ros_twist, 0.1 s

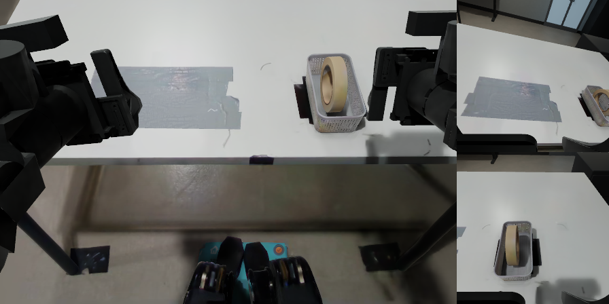R 478 -223 172, 87 -2 -49, -1 -100 1, 74. L 425 195 222, 92 -17 -36, -9 -97 24, 73. Camera 71 31 611, 58 1 -81, 0 -100 -1

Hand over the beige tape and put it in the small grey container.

right_twist: {linear: {x: -0.032, y: -0.016, z: 0.023}, angular: {x: 0.00, y: 0.03, z: -0.01}}
right_gripper: {position: 0.074}
left_twist: {linear: {x: 0.000, y: 0.000, z: 0.000}, angular: {x: 0.00, y: 0.00, z: 0.00}}
left_gripper: {position: 0.074}
